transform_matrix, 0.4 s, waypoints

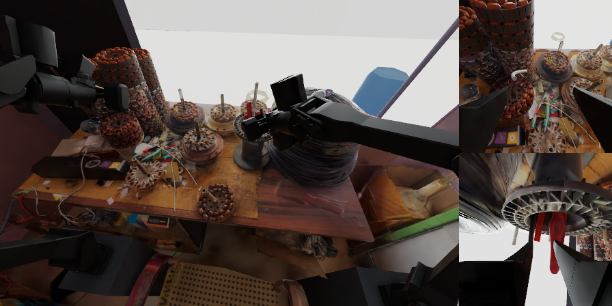R 418 -43 219, 76 33 -56, -48 86 -15, 28. L 352 398 299, 78 0 -62, 0 -100 1, 86. Camera -34 17 569, 64 7 -76, 11 -99 0
right matrix: -0.435 -0.482 0.760 0.418 -0.384 0.863 0.328 -0.043 -0.815 -0.149 -0.560 0.219; gripper: 0.028
left matrix: 0.621 0.000 0.784 0.352 0.004 -1.000 -0.004 0.398 0.784 0.006 -0.621 0.299; gripper: 0.086

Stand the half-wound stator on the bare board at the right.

right matrix: -0.566 -0.367 0.738 0.380 -0.139 0.925 0.354 -0.072 -0.813 0.098 -0.574 0.245; gripper: 0.037
left matrix: 0.624 -0.145 0.768 0.340 -0.092 -0.989 -0.112 0.349 0.776 -0.001 -0.631 0.273; gripper: 0.075
